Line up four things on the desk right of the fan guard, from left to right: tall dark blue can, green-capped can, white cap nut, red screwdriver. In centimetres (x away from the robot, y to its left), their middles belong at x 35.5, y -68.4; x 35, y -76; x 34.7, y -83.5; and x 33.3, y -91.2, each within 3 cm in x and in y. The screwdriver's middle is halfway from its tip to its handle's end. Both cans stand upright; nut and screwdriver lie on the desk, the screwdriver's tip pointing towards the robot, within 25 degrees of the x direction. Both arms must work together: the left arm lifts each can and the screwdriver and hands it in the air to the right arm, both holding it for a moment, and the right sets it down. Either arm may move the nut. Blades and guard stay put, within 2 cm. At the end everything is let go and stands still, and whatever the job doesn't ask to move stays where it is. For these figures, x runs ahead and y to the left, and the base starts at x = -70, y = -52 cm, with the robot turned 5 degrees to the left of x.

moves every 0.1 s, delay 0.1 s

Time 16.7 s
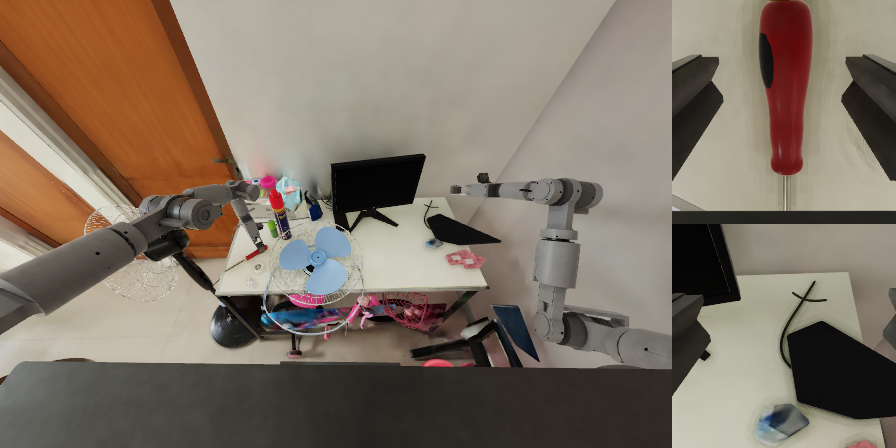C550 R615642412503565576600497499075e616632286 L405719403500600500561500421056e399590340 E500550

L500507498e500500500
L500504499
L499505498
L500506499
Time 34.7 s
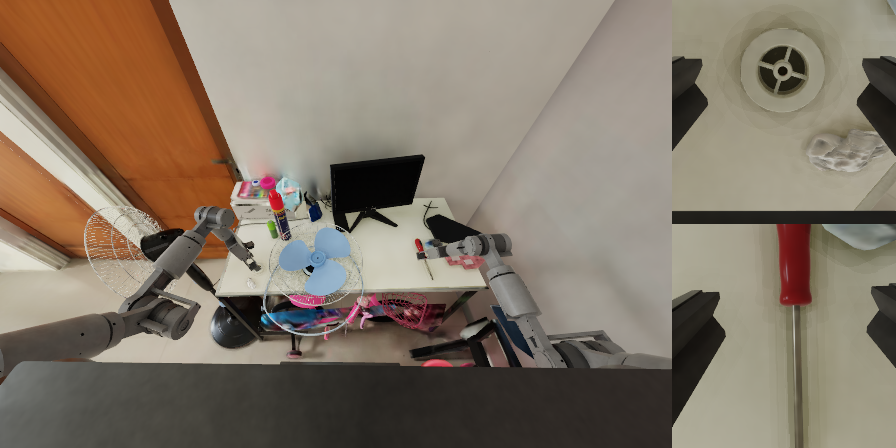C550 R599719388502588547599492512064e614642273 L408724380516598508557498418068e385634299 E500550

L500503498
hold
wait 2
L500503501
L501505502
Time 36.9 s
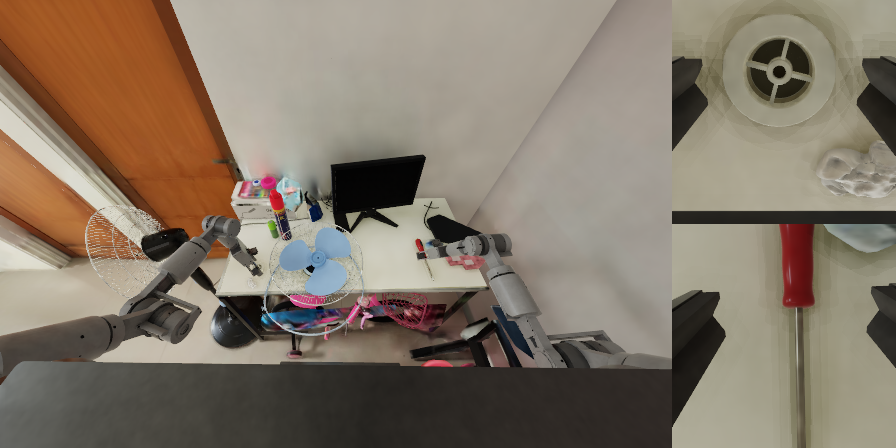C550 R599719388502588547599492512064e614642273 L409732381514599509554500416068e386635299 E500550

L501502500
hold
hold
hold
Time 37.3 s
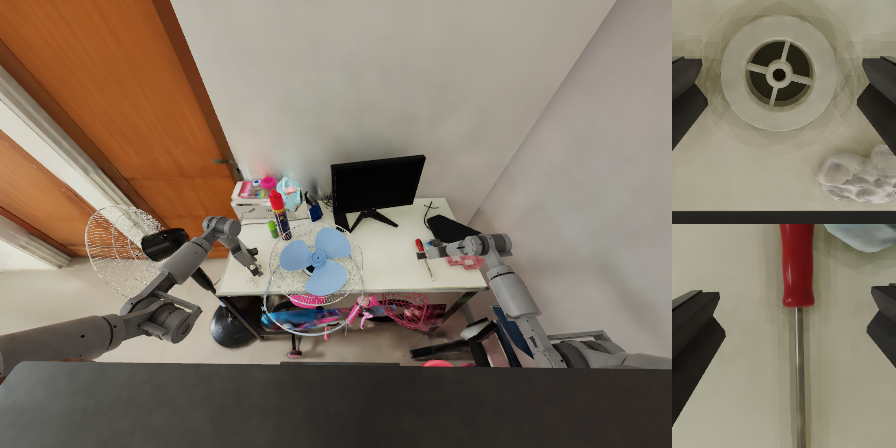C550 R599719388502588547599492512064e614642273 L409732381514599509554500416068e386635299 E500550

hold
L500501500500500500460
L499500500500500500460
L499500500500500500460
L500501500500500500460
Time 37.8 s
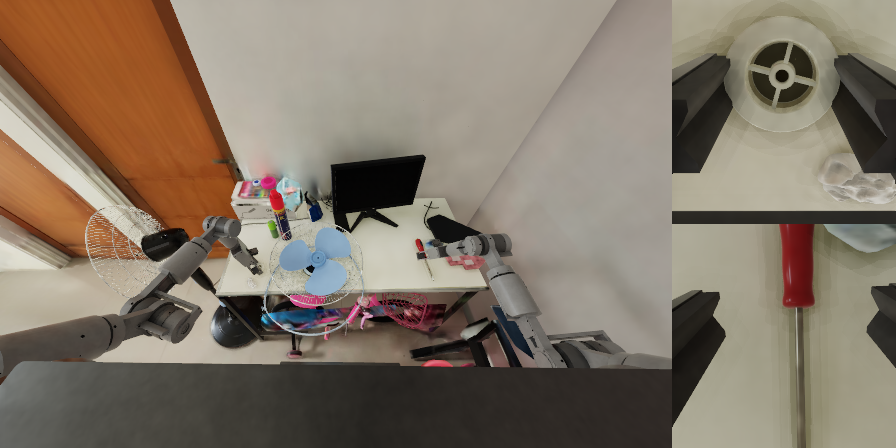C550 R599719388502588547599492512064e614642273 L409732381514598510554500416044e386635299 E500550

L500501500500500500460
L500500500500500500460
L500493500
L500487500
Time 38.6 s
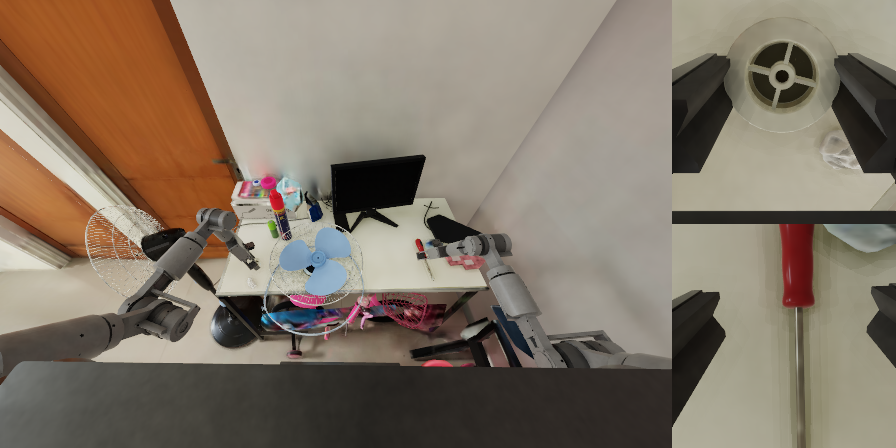C550 R599719388502588547599492512064e614642273 L407722383514599510558500418044e385634300 E500550

L488473510500494500490
L496493503
hold
hold
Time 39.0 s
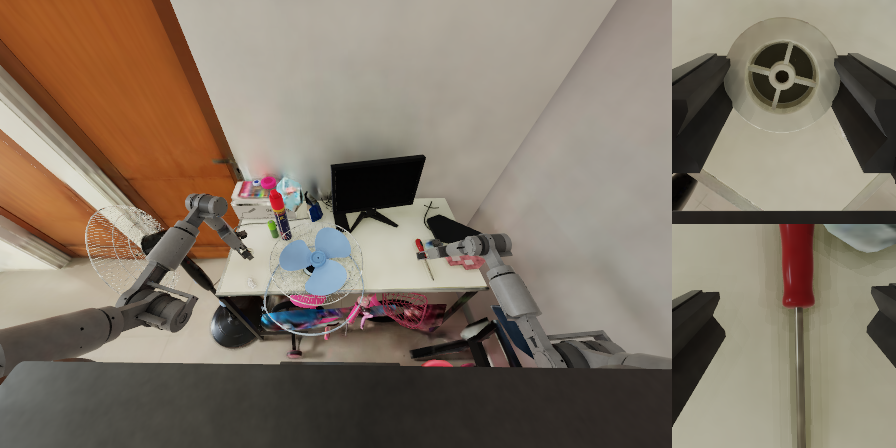C550 R599719388502588547599492512064e614642273 L402712387512599512564501423044e385632304 E500550

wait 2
L530495512502500494490e510498507
L603478540506500481490e535488524
L680448563509501467490e561474540
L626457543506501477490e543480528
L631439535505501476490e545474527
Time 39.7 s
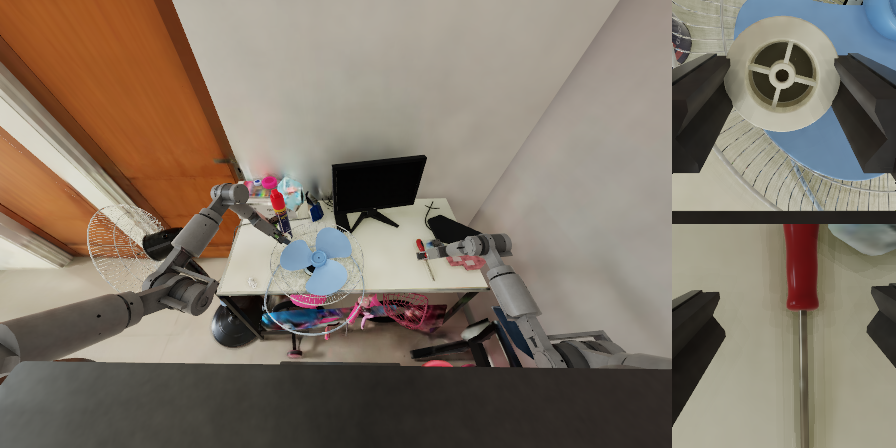C550 R599718388502588547599492511064e614642273 L449700402541589518561488422044e399627312 E500550

L591457522503500483490e531482518
L606439519504501481490e538476518
L592446513501500483490e533477515
L555465506501501490490e520485510
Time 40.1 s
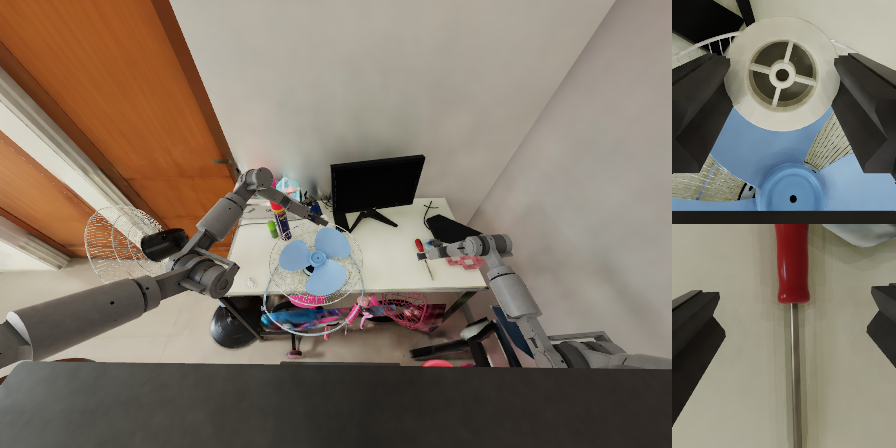C550 R599719388502588547599492511064e614642273 L491679411564574521556474422044e412619319 E500550

L510492502
hold
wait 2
R488496505502496499500e496501500
R455486518508487498500e487501501
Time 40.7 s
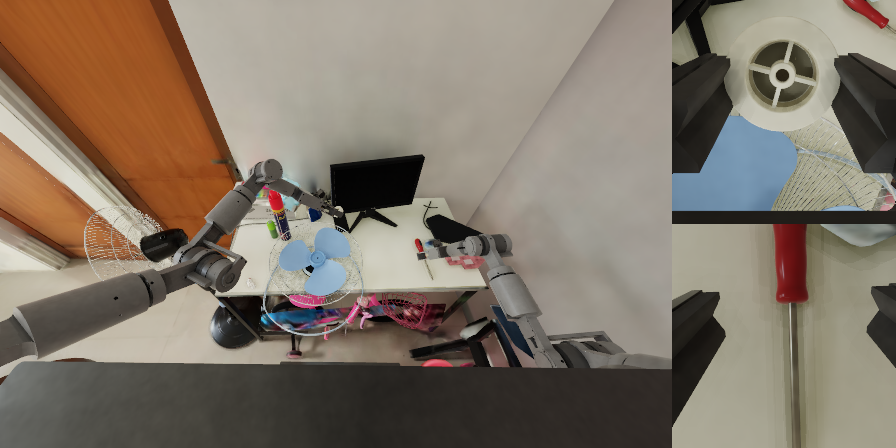C550 R599719388502588547599491512064e613642273 L500673412568570521554472421044e417615321 E500550

R413470531516476497500e475501501
R378451536524467496500e466500501
R356433530529464495500e461499500
R352420517531466495500e460497500
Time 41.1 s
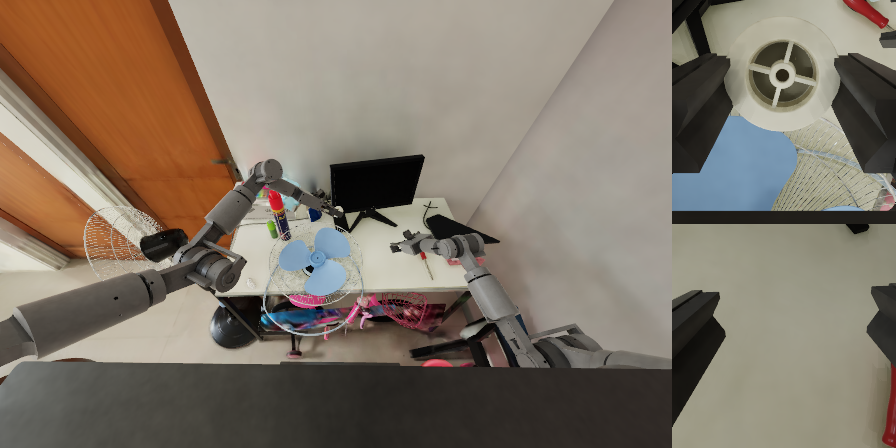C550 R559703401485573567587477545064e603642273 L500673412568570521554472421044e417615321 E500550

R363416503530470496500e464496500
R391426494525477498500e472496500
R434451492516487499500e483497500
R474481496506495500500e493499499
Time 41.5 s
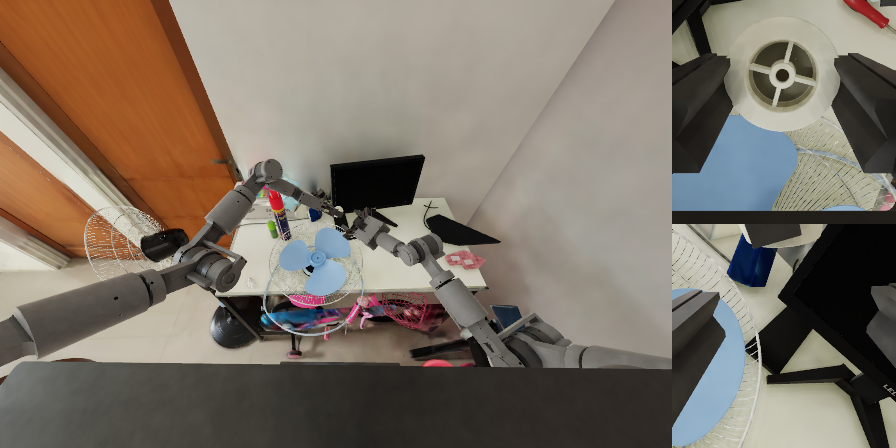C550 R508672403459545579562451561064e590640274 L500673412568570522554472421044e417615321 E500550

R495497500
hold
hold
hold
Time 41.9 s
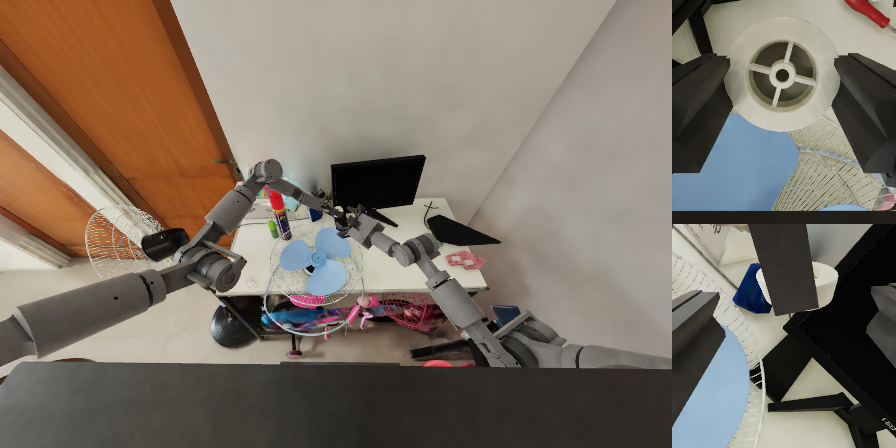C550 R504669403457543579561449561064e588640274 L500673412568570521554472421044e417615321 E500550

R496503506e496498505
R487510520e489493519
R480512529e484488530
R482507524e486489526
R491502511e493495512
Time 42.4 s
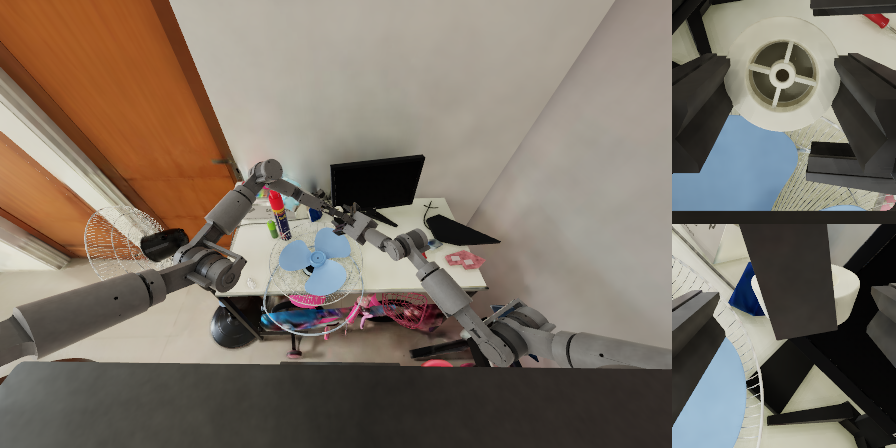C550 R500674411457544579561449561064e585637281 L500673412568570522554472421044e417615321 E500550

R498500503
hold
hold
hold
R499500500500500500460
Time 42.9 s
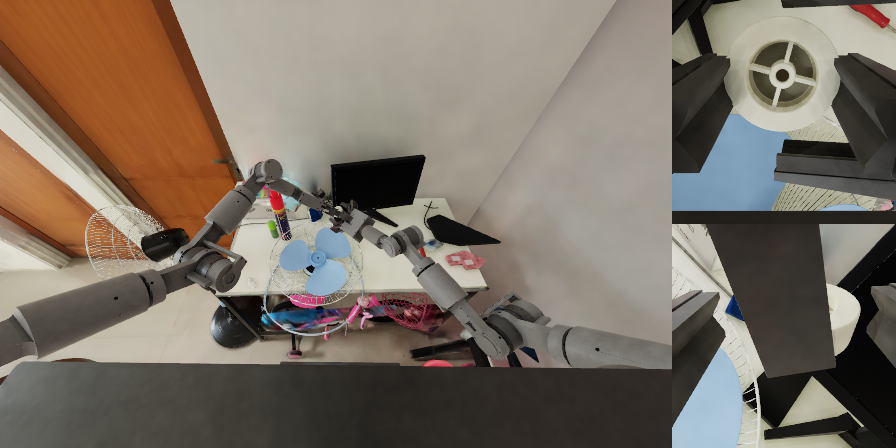C550 R498673413457543579561449561064e583636284 L500673412568570522554472421044e417615321 E500550

R499500500500500500460
R500500500500500500460
R500500500500500500460
R500500500500500500460
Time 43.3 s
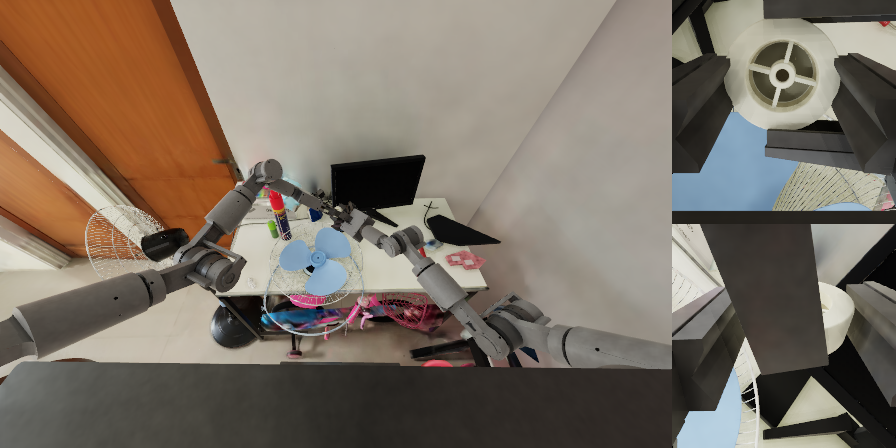C550 R498673413457543579560448561046e583636284 L499673412567571521554472421044e417615321 E500550

R499500500500500500460
hold
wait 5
L500500500500500500531
L500500500500500500531
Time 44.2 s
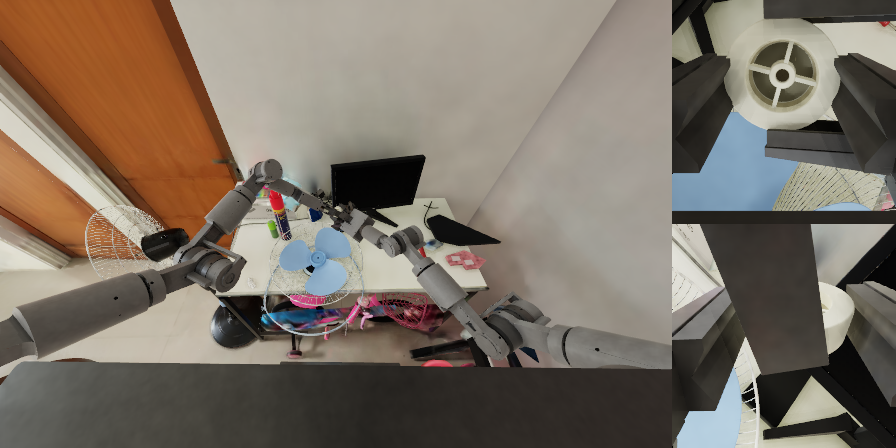C550 R498673413457543579560448561046e583636284 L499673412567571521554472421044e417615321 E500550

L494494498500500500529
L487488496500500500513
L478480494e479509497
L472474491e474509498
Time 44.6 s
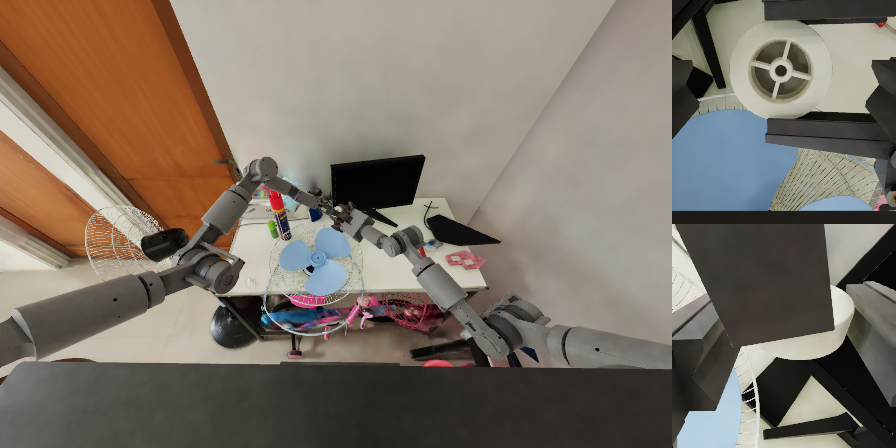C550 R498673413457543579561448561046e583636284 L496669411568570521554472421074e415617319 E500550

L471476483500493501500
L475478477500485501500
L477483472500483501500
L476482473501483500500e488525464
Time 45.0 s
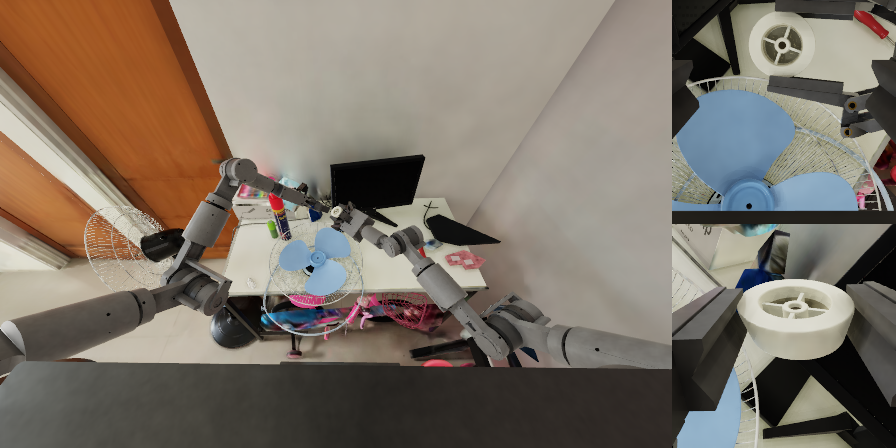C550 R498673413457543579560448561046e583636284 L484658404564570531566471430074e408626311 E500550

L476481473500482500500e485521468
L476482473500483501500
L486490485501491501500
L497499495e495503496
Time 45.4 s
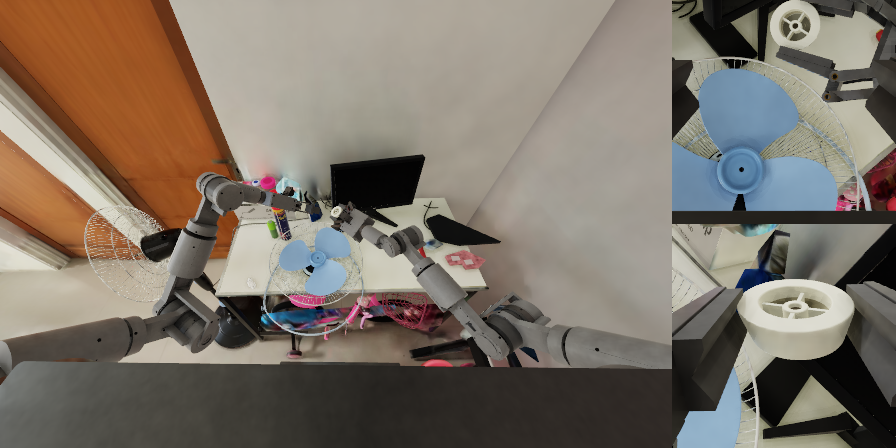C550 R498673413457543579560448561046e583636284 L475650394554570546581471448074e405633299 E500550

Le494500502
hold
hold
hold
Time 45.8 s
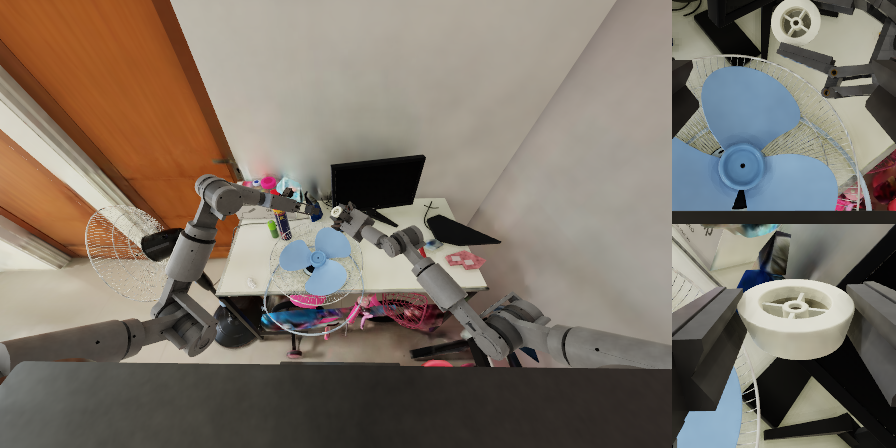C550 R498673413457543579560448561046e584636283 L475650393554570547581472448074e404634298 E500550

R507508500499501502490e504502499
R525528501496506506490e514506495
R551553501492512512490e525510489
R577572498490516515490e536513484
R599582492489521518490e543513479
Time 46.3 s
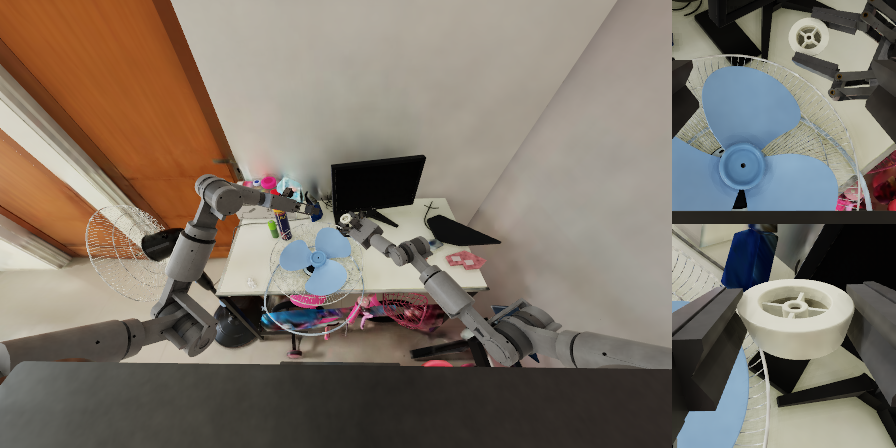C550 R512688413461544581574462556046e590639280 L475650393554570547581472448074e404634298 E500550

R614581487490523518490e546511476
R620573481492523516490e545508475
R616559478495523514490e540505476
R595542478498518509490e531503480
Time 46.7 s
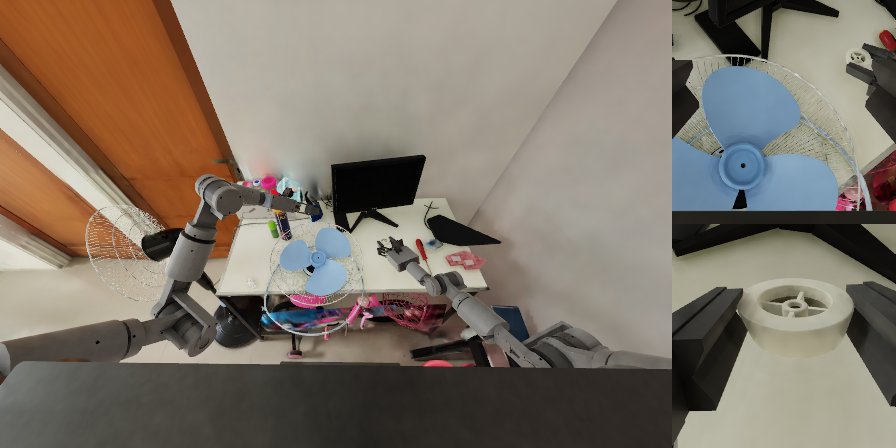C550 R559719406477546586595491530046e608643271 L475650393554570547581472448074e404634298 E500550

R561525485498512507490e520501488
R524510493499504502490e508500495
R504501499
hold
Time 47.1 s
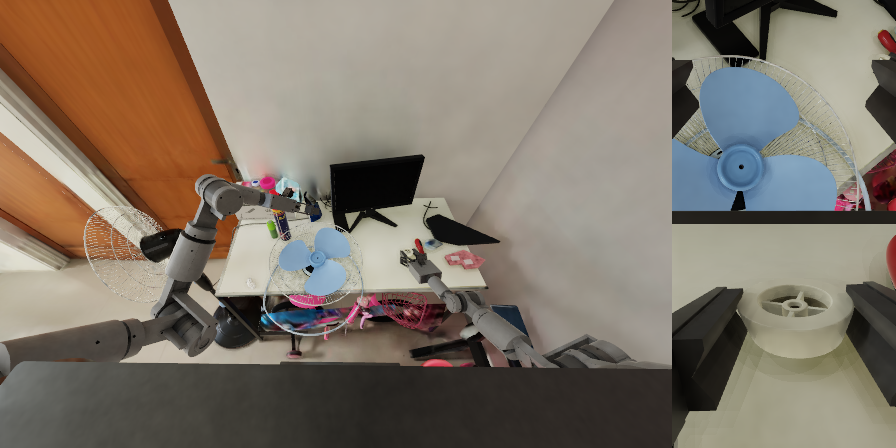C550 R581729400487547587599499516046e615643266 L475650393554570547581472449074e404634298 E500550

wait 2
R500502500
R500504500
R500504500
R500503500
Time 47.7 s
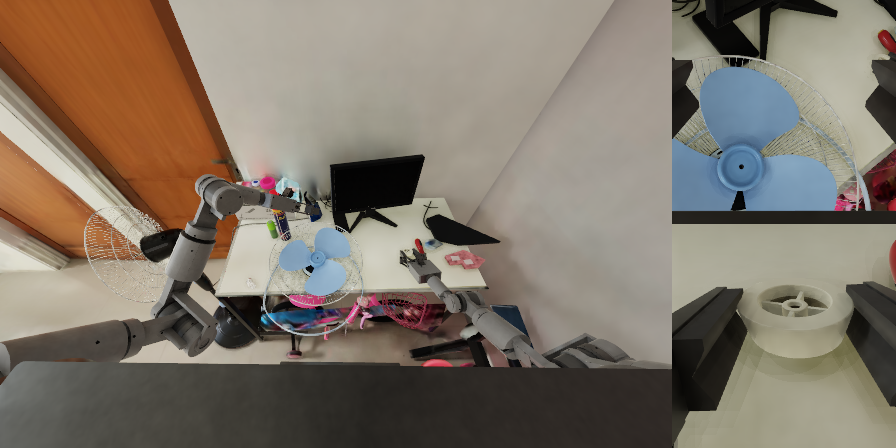C550 R581729400486546588599499516046e615643267 L475650393554570547581472448074e404634298 E500550

R500504500
R500504500
R500503501
R500502501
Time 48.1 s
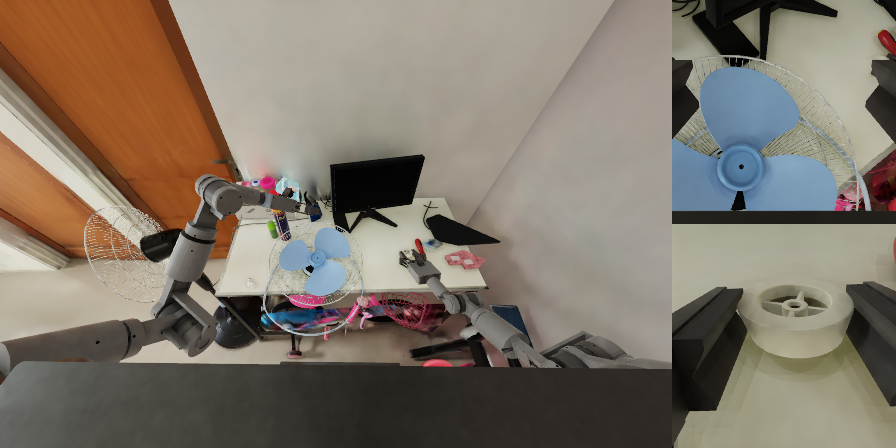C550 R580731400486546588599499516046e615643268 L475650393554570547581472449074e404634298 E500550

R500502500
R500502500
R500502500
R500500500
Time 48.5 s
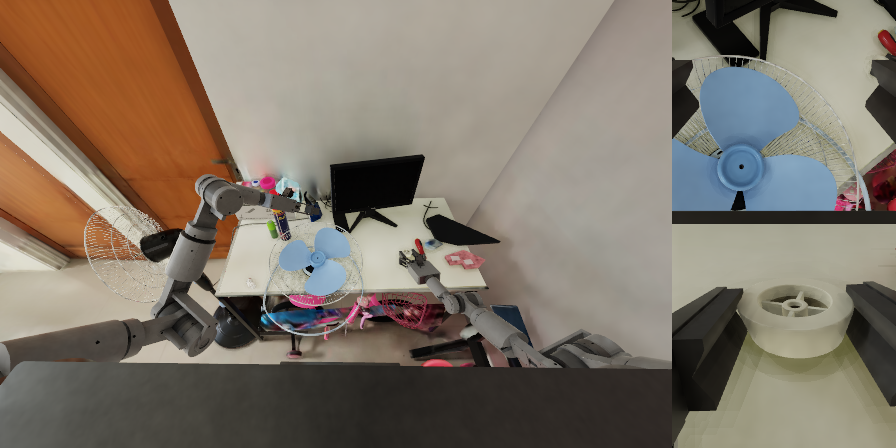C550 R580731401486546588599499516046e615643268 L475650393554570547581472449074e404634298 E500550

hold
hold
hold
R500500500500500500529
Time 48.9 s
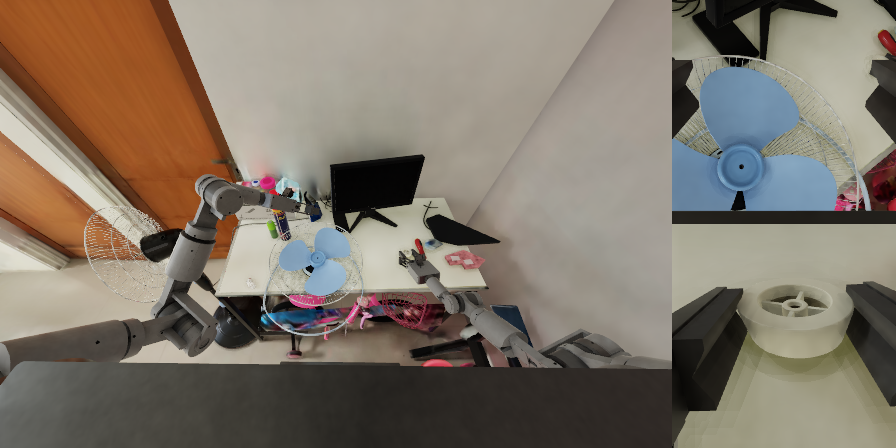C550 R580731401486546588599499516046e615643268 L475650393554570547581472449074e404634298 E500550

R500500500500500500529
R501495493500500500528
R503489486500500500511
R505483474
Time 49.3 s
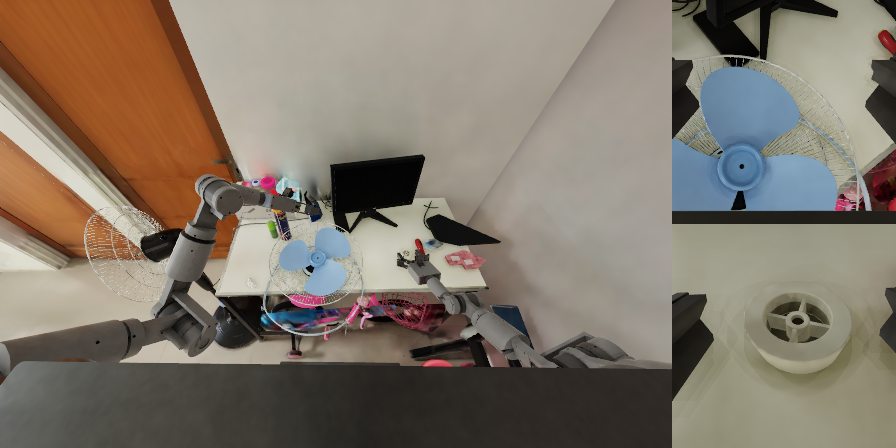C550 R580729399486546588599498517074e616643265 L475650393554570547581472449074e404634298 E500550

R507478466
R505488477
R502499493
hold
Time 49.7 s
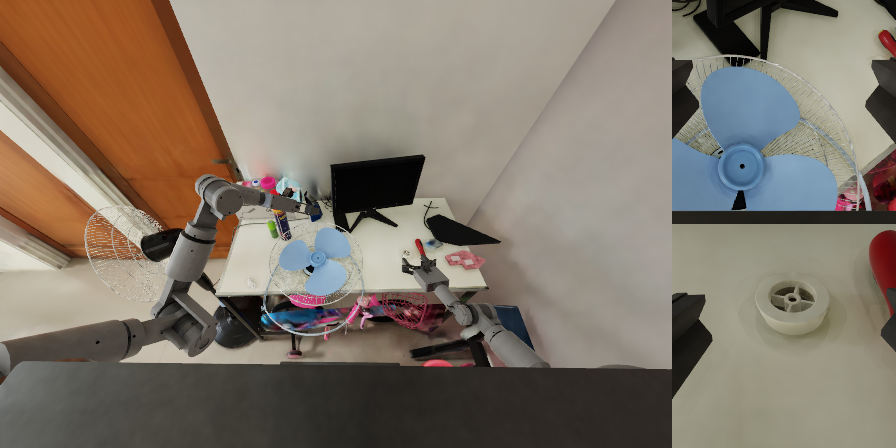C550 R582723389486547587599498517074e618643251 L475650393554570547581472448074e404634298 E500550

hold
hold
hold
L499502502e499501498
L496506506502499499500e496504494
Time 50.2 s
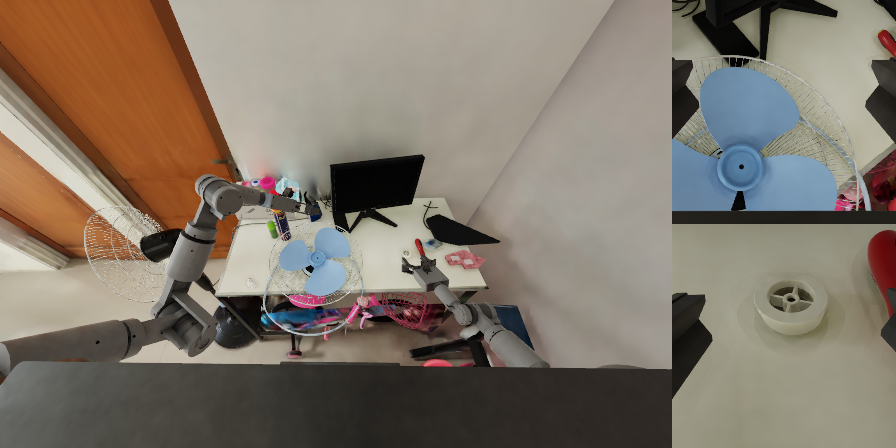C550 R582723389486546587599498517074e618643251 L475650393554570547581472448074e404634297 E500550

L493512511504499498500e492508486
L487520515506499497500e488510480
L481524518508498497500e485512475
L473528519510497498500e483513471
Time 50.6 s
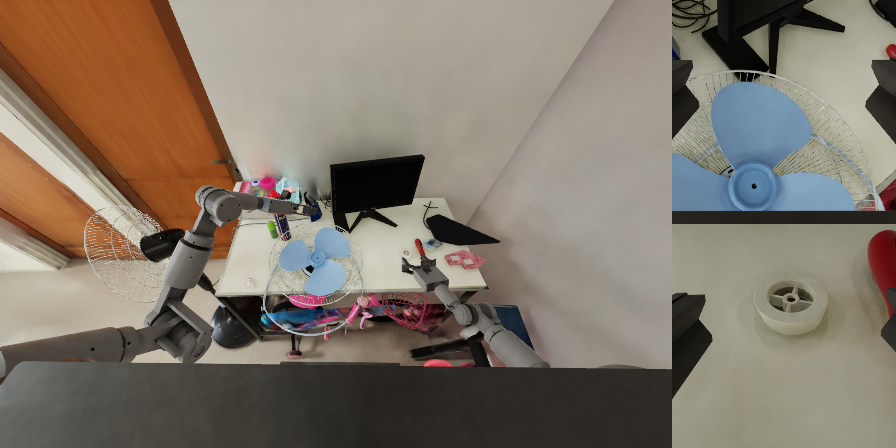C550 R582723389486546587599498517074e618643251 L472655399556564553581473447074e400637292 E500550

L465531520511496499500e482512468
L457532518512495500500e481511466
L450532515512494502500e481509465
L445531511512493503500e481507466
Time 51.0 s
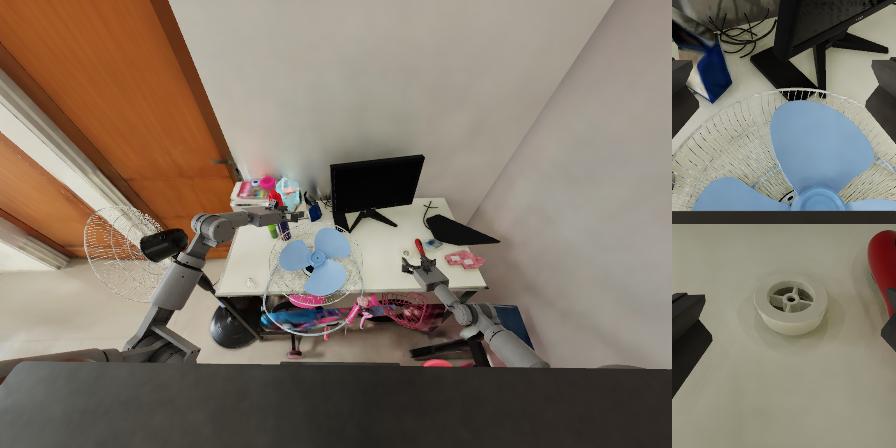C550 R582723389486546587599498517074e618643251 L456667407553553566583482448074e393641279 E500550

L444527507512493504500e482505467
L446525503510493505500e485504471
L453520500508494505500e488502476
L464514498506495504500e491501482
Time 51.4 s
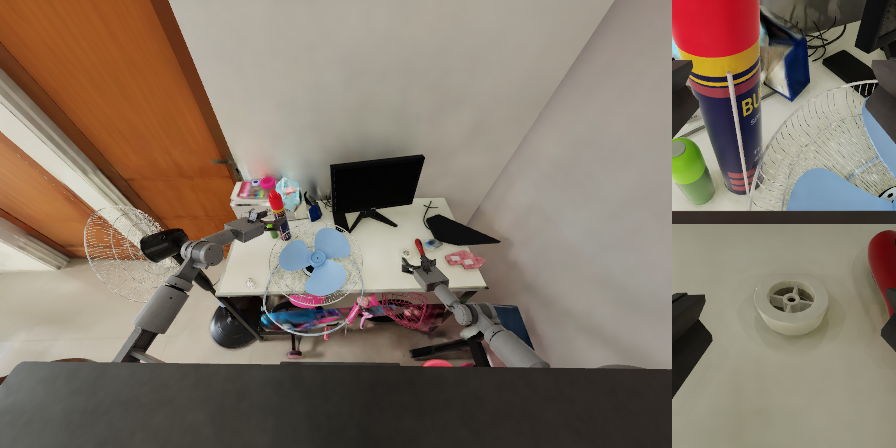C550 R582723389486546587599498517074e618643251 L434677411543544579589496454074e386643267 E500550

L478509498503497503500e494501489
L491504499e498500496
L498501500
hold
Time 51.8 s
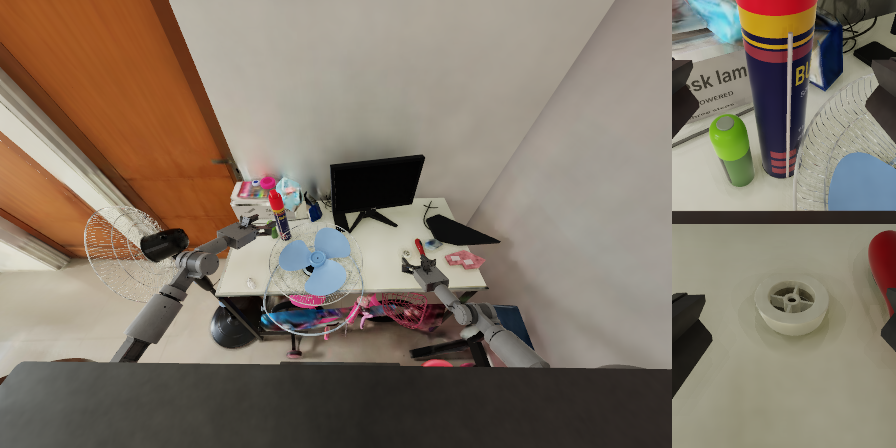C550 R582723389486546587599498517074e618643251 L426680410538543582590500457074e384644263 E500550

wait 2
L503503505e501500504
L509511518e504499518
L515518532e508498534
L517520542e510495544
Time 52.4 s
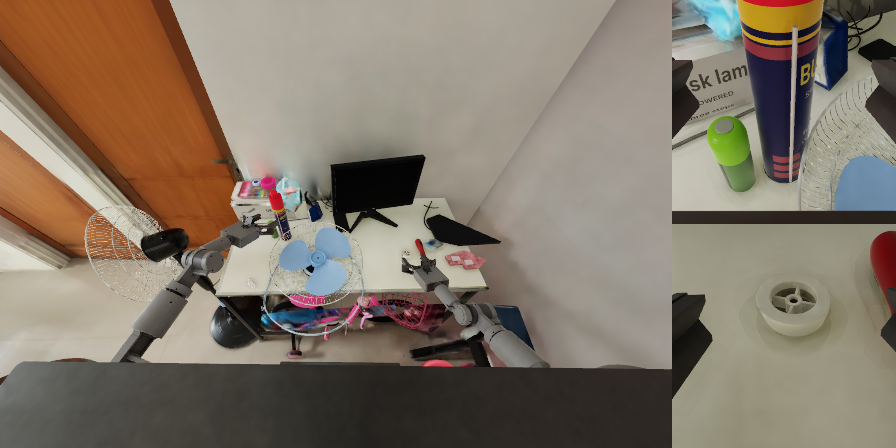C550 R582723389486546587599498517074e618643251 L428684415538543582590501457074e385643268 E500550

L516518543e510492546
L512513537e509491540
L507507524e507494526
L503501511e503497511
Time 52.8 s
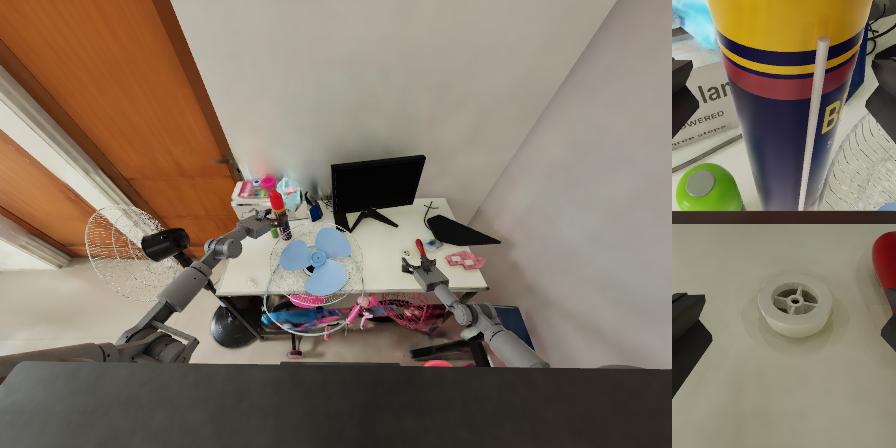C550 R582723389486546587599498517074e618643251 L435692430538543582590501457074e389641283 E500550

L501500503
hold
hold
hold
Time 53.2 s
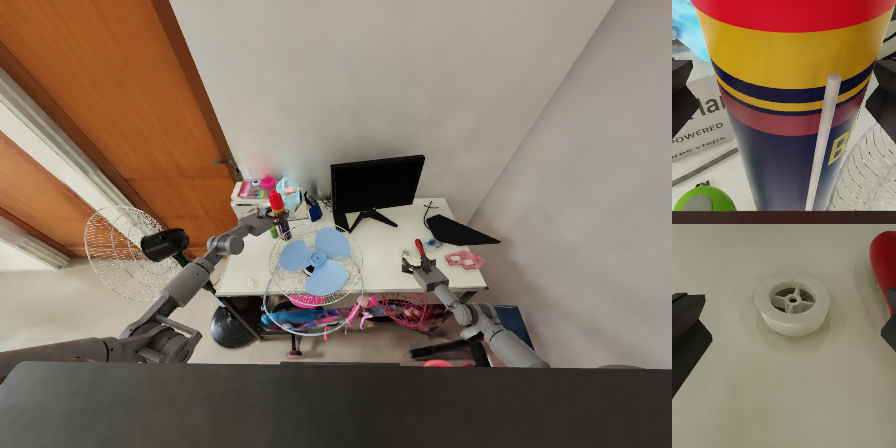C550 R582723389486546587599498517074e618643251 L435691432538542582590501457074e389640286 E500550

hold
L502500499500500500460
L504500498500500500460
L502500499500500500460
L501500500500500499460
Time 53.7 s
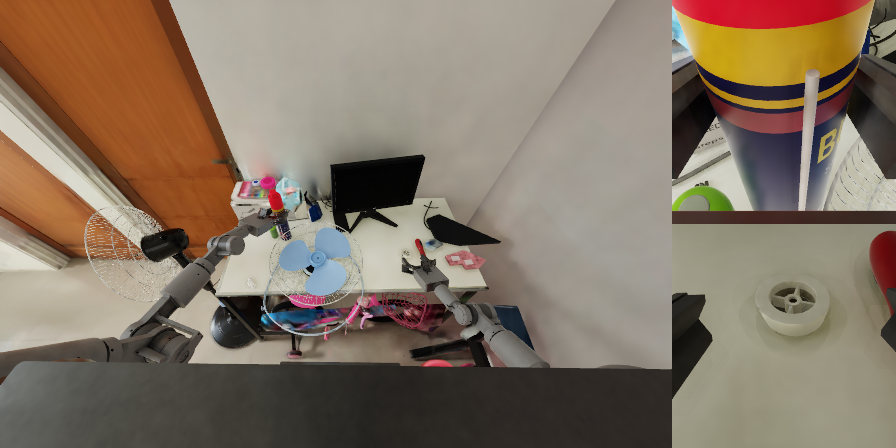C550 R582723389486546587599498517074e618643251 L435691432538542582590502457054e390640286 E500550

L500501500500500500460
L499501500500500500460
L498485502
L496470504
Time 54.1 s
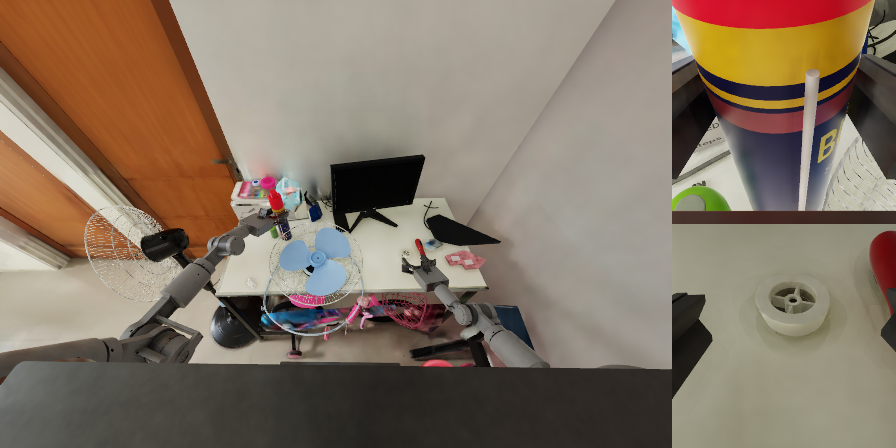C550 R582723389486546587599498517074e618643251 L436691431539543582590501457054e389640286 E500550

L500466507500504500490
L506466510500507500490
L509458514500510500490
L512449516501513500490e460478538
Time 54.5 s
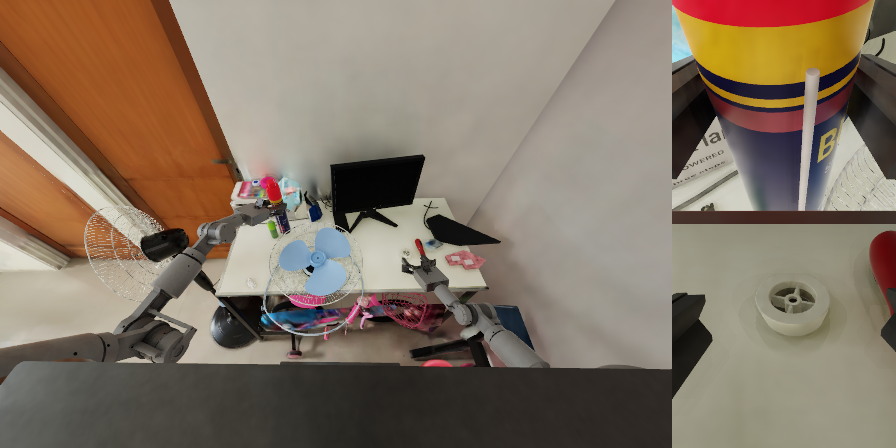C550 R582723389486546587599498517074e618643251 L437678434544543578587500451054e384638290 E500550

L505467511501508500490e472485525
L499490504
hold
hold
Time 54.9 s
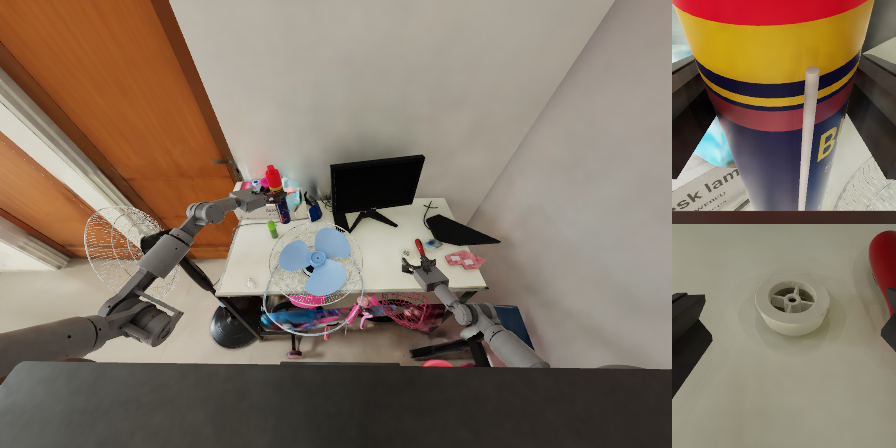C550 R582723389486546587599498517074e618643251 L438667438551543575582500443054e376633299 E500550

hold
hold
L522502500500503500490e510499505
L579504496499510499490e534495518
L643501486498518498490e562488531
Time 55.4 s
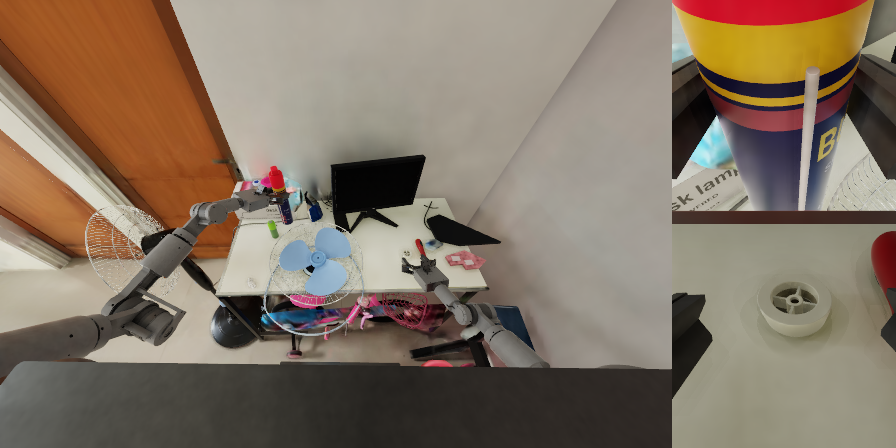C550 R582723389486546587599498517074e618643251 L446668437554543572580500440054e380633301 E500550

L601496488499512498490e544490521
L613487480501514499490e551484521
L650483464503521502490e570473527
L605485470501515500490e548480517
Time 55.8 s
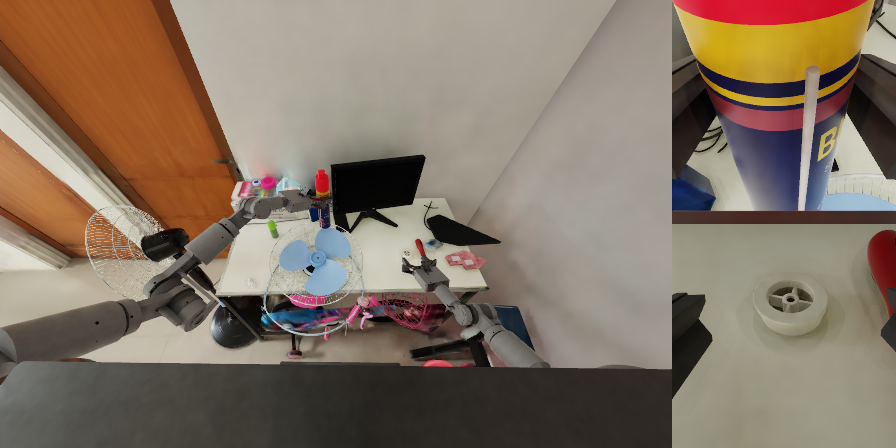C550 R582724389486546587599498517074e618643251 L497668429569544558564500423054e400627310 E500550

L576480476503511501490e537481512
L564488477503510503490e533483509
L538492484502506501490e519490504
L508495499
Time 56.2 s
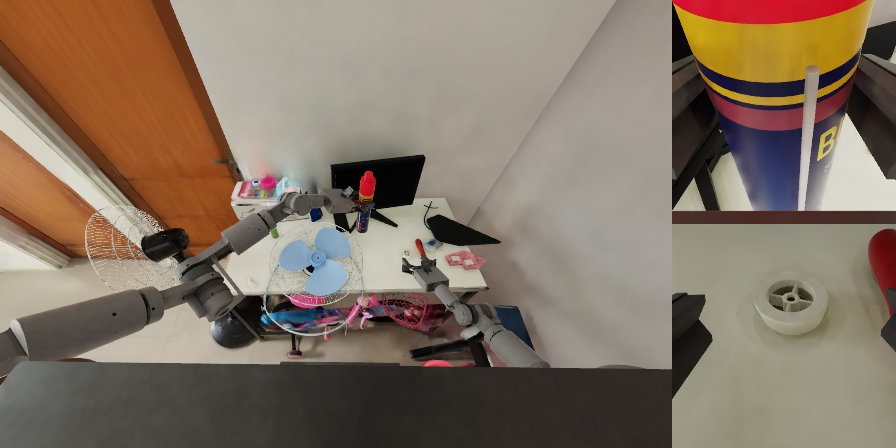C550 R583724389486547587599498516074e618643251 L532660417578543546550503413054e418619315 E500550

hold
hold
hold
hold
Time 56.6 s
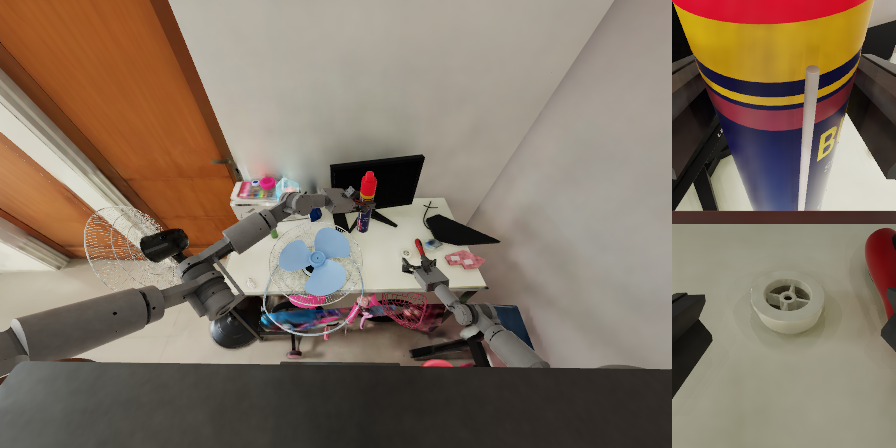C550 R582724389486547587599498516074e618643252 L532661417578543546550504413054e419619315 E500550

R486485509502498501500e500500505
R451448529507491503500e501501517
R414406542512484506500e502500531
R396384537514481506500e501499538
R404393519512482505500e500498536
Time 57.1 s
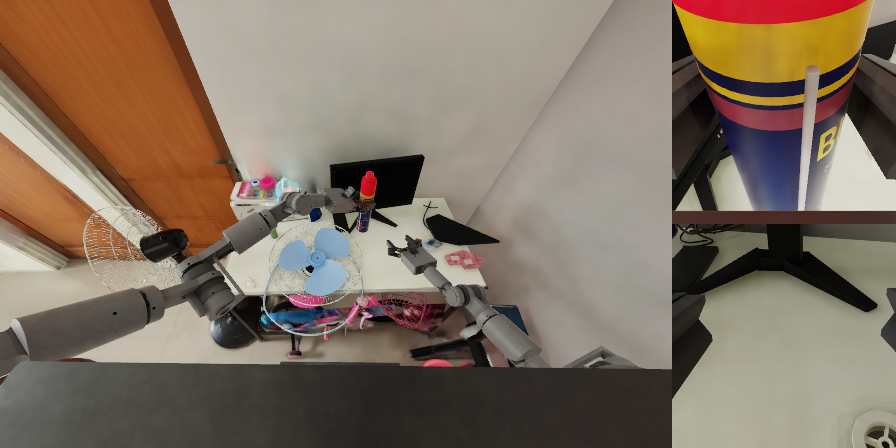C550 R557696402470535589595502532074e618643259 L532661417578543546550504413054e419619315 E500550

R438429505509487500500e501498525
R475471501503494501500e501499510
R496496500
hold
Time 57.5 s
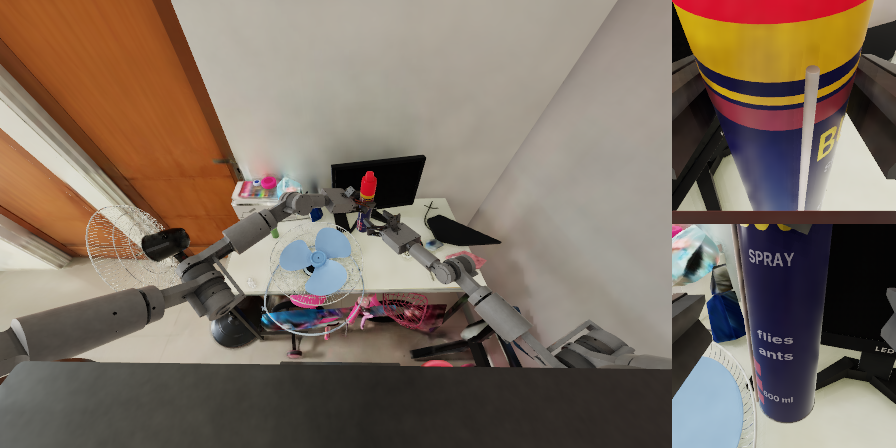C550 R535671405455525586589500546074e618643268 L532661417578543546550504413054e419619315 E500550

hold
hold
R494503508e493500508
R481507526e481497528
R472507540e474493543
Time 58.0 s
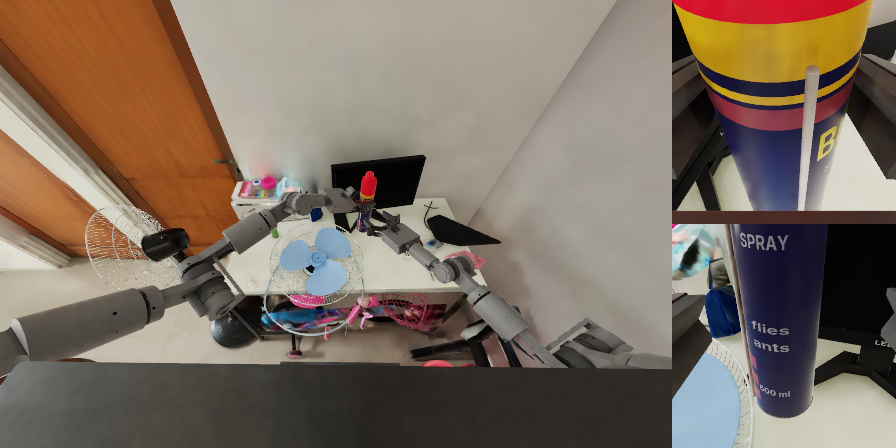C550 R534674408456526586589500546074e617642271 L532661417578543546550504413054e419619315 E500550

R476502534e478492537
R489498516e490496517
R497498503
hold
